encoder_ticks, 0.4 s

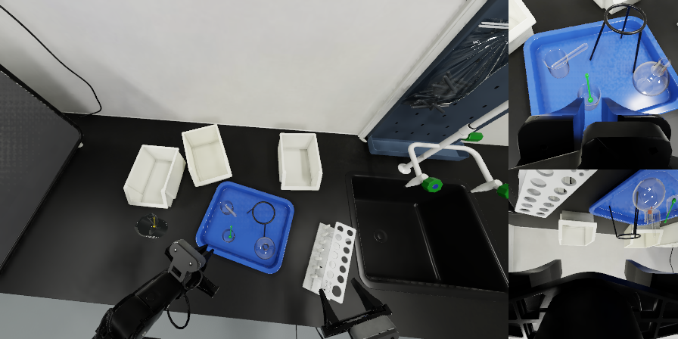R joints 15 40 -27 13 20 -13, 236 -230 219, 86 29 -41, -32 95 0, 85. L joints -30 75 -55 -2 35 -1, 301 125 197, 61 -39 -70, -51 -86 3, 15. Camera 280 -5 776, 45 2 -89, 7 -100 1
2218,2506,1737,2190,2273,1904,85,1704,2902,1422,2026,2443,2041,15

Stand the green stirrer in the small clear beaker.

2218,2506,1737,2190,2273,1904,86,1703,2913,1416,2037,2451,2029,16
